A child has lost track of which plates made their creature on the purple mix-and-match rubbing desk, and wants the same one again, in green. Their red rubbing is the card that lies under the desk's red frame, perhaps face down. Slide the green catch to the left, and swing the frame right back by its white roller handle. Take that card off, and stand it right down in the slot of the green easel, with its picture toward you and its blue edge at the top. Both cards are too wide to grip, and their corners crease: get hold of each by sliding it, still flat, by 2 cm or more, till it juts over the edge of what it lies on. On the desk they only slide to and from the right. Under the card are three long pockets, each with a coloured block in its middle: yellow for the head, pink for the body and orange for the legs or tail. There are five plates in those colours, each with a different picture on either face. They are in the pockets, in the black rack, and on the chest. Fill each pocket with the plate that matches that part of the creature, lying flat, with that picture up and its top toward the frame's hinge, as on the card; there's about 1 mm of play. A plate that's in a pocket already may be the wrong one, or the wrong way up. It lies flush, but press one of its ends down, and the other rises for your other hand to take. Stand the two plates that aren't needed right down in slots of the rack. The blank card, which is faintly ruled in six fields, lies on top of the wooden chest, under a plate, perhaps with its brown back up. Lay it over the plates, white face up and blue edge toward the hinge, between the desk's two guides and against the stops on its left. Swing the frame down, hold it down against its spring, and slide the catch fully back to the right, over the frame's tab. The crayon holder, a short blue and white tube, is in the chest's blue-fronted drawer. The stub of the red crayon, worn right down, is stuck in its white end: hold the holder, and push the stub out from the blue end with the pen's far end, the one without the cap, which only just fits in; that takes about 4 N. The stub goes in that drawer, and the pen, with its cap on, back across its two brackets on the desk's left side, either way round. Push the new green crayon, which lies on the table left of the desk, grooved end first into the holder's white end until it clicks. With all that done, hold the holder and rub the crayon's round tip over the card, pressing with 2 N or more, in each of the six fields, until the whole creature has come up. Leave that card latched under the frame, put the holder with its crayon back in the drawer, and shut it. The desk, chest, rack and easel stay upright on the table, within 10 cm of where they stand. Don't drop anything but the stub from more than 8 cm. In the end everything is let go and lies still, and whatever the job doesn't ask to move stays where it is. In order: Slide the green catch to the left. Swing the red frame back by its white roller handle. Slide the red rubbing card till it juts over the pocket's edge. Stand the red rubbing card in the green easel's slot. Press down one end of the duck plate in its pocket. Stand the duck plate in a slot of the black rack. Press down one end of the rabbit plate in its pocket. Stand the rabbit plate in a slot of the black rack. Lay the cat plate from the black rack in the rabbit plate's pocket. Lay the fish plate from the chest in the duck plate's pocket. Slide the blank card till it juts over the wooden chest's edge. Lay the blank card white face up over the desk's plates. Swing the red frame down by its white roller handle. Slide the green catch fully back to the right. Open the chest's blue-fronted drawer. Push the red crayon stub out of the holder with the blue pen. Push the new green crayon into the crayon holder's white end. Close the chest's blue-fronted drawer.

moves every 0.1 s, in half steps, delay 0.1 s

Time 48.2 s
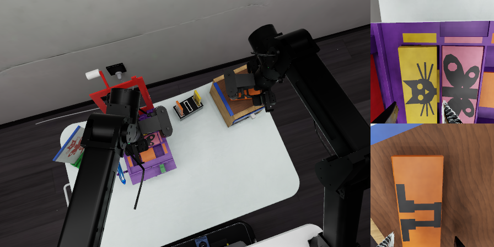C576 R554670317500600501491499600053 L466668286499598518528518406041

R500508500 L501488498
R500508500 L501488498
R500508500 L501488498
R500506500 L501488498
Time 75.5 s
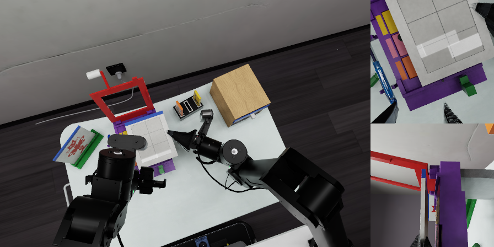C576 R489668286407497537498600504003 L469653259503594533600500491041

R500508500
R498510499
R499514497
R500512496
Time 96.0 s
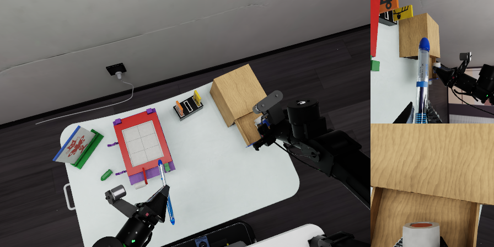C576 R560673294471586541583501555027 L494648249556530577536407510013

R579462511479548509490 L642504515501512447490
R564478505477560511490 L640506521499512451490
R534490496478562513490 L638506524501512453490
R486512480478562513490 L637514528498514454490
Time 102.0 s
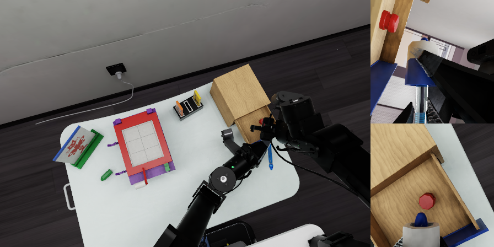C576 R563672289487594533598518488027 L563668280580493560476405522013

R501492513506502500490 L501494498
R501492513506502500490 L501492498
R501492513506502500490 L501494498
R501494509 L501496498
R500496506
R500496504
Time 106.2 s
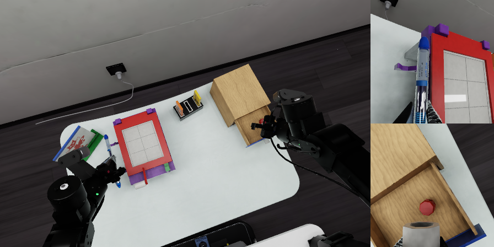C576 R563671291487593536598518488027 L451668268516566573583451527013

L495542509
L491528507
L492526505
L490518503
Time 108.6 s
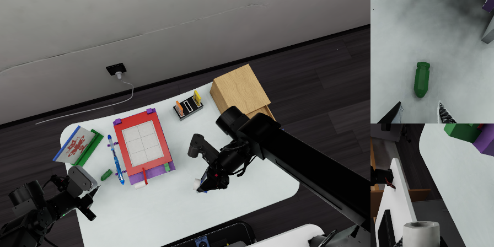C576 R510660246437549440517585550027 L432691251543579544573498432033

R487490495496496511490 L503504503505508498500
R494494500497498507490 L506498500
R494494498496500505490 L505498498
R497494497494500504490 L505498498
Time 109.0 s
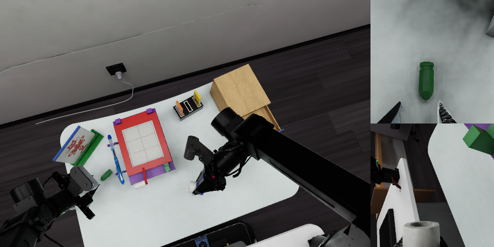C576 R508660245436545438511585551027 L432693252544578544570501428033

R497494497494500504490 L505498498
R499496497 L505498498
L503500497
hold
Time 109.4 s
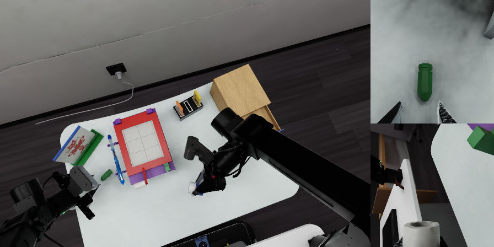C576 R507659245435543437510587549027 L432693252546577544569500428033

hold
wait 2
L508514507
L518530515
L521536519
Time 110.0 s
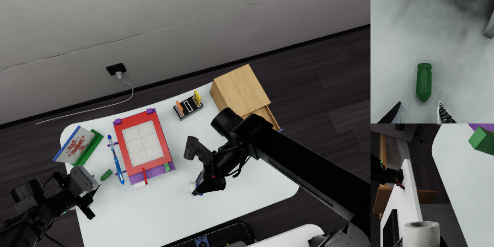C576 R507659244435543437509587549027 L432694253546577544569500428033

L519534518500496500500
L511526515
L504520512
L500512506
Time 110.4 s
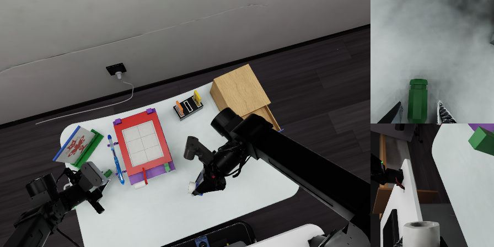C576 R507659245435543437509587549027 L437700256548576544569499428033

L499506504
L497504501500498504474
L497504501499498504474
L496504500499498504486
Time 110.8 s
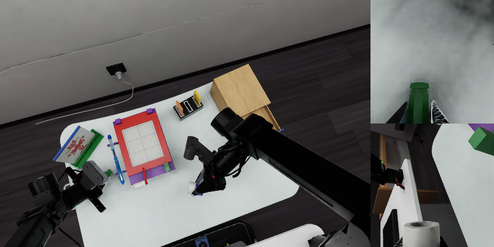C576 R507659245435542437509587549027 L437700256547576545569499428019

L496504500499498504492
L490476492499500504492
L485450484499500504492
L508426469503508503490
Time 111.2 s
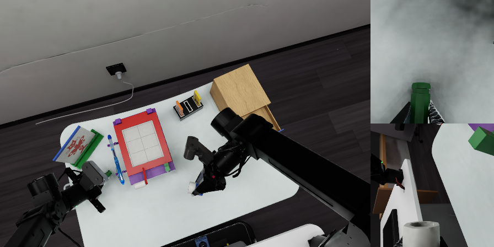C576 R507659245435542437509587549027 L436698255546577544570499429016

L531420456507516503490
L565422441511528504490
L585422434516534504490
L599420435518540504490
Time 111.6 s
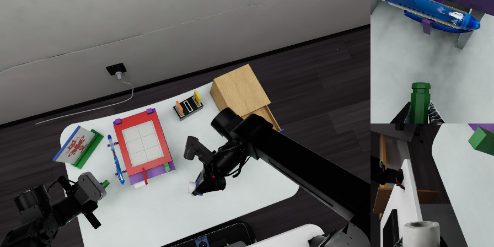C576 R507659245435542437509587549027 L442684247547577543563506422016

L600418439520542503490
L608420451524548505490
L615422460526554505490
L621430492530562505490
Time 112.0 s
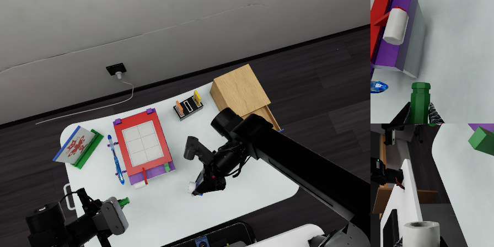C576 R507659245435542437509587549027 L461669237554574539538520410016

L619438519534566506490
L602458558537564505490
L586478579535558503490
L578492566525544501490
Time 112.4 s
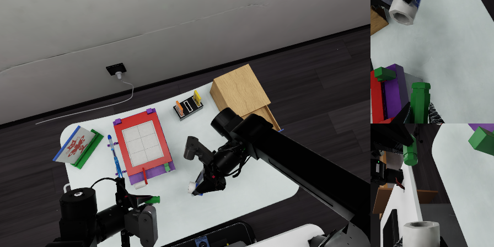C576 R507659245435542437509587549027 L482660243565570530499540408016

L577490544520532499490
L566490516511518498490
L551494502507506498490
L526496499
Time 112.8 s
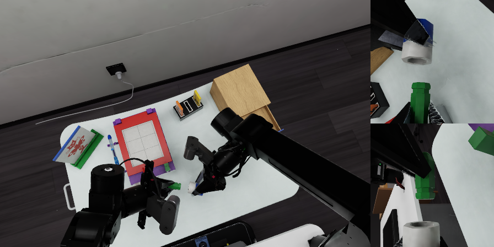C576 R507659245435542437509587549027 L494659250569568524482549414017

L508494501
L499494504
L499494502
L501494503
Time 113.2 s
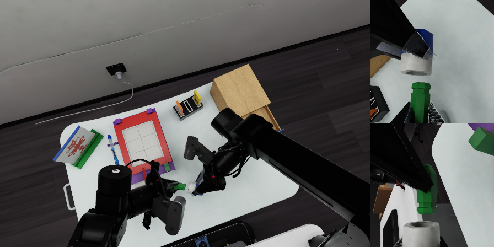C576 R507659245435542437509587549027 L496660249569568525483549415017

L501494503
L502494501
L500496500
hold
hold
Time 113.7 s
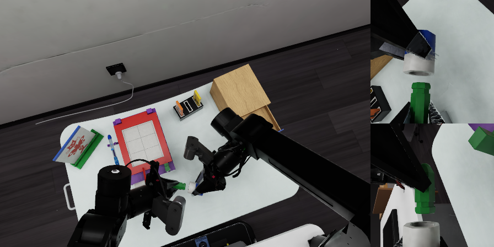C576 R507659245435542437509587549027 L496659250569568525483550415017

hold
L506496500500502500490
L511492500500504500490
L513494499
L511498498
L510498495
L508496495
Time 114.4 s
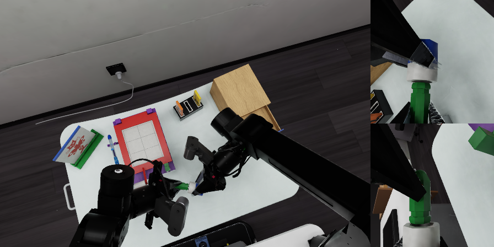C576 R507659245435542437509587549027 L499658249570567524482550415017

L506498500
L506500507
L507504505
L506510502
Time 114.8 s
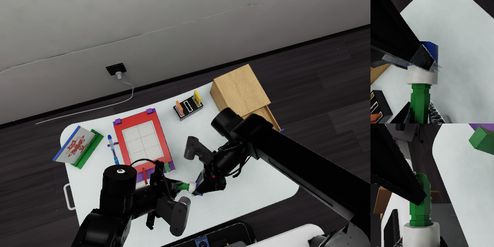C576 R507659245435542437509587548027 L499658250569568525482550415017

L504506495
L502504490
L503498493
L504492495
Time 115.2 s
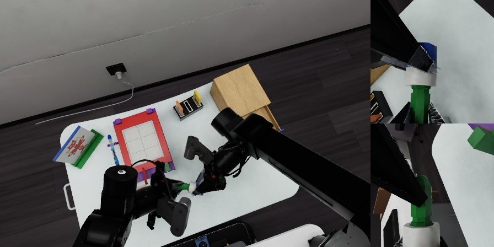C576 R507659245435542437509587549027 L499658249570567525482550416017

L508496496
R497500501 L511500498
L517500496499504497490
R497498503504500501490 L519498494
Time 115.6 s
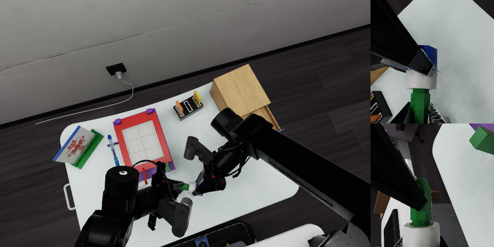C576 R507659244435542436509587548027 L500658249569568525482550415017

R497498503 L520496493498504495490
R494496504503500503490 L522496491498506493490
R495496502 L518496492498506493490
R495498502 L518496492498506493490
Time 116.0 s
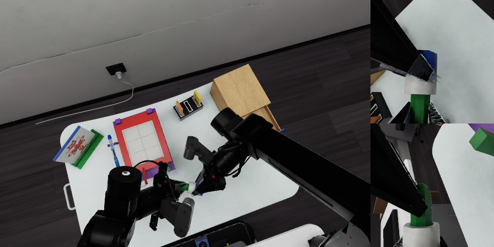C576 R507659245435542437509587549027 L501658249569568525482550415017

R499500502 L513498494498504495490
R502500501501500498490 L508500495499502497490
R503502499 L503500497
R503504497499500497490 L500502500498502499490
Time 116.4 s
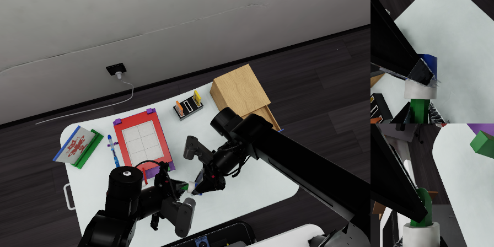C576 R507659245435542437508587549027 L502658249569568525482550415017

R503502497
R503502497
R503502497
hold
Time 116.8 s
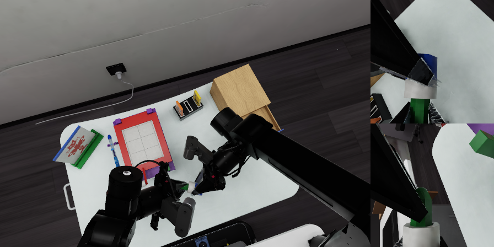C576 R507659245435542437508587549027 L502658249569568525482550415017

hold
hold
hold
hold
L500498500500500500520
